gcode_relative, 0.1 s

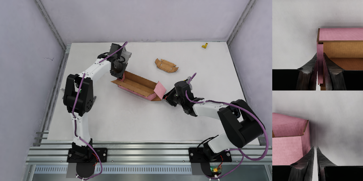R 309 -99 41, 67 36 -65, -33 -63 -70, 4. L 440 148 60, 40 -21 -89, -46 -89 0, 8. Camera -167 21 946, 50 4 -87, 0 -100 -4

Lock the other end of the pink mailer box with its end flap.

T1 G91 G1 X-0.4 Y0.2 Z-0.3 A0.0 B0.0 C0.0 S4.8
T2 G91 G1 X0.0 Y0.0 Z0.0 A0.0 B0.0 C0.0 S0.0
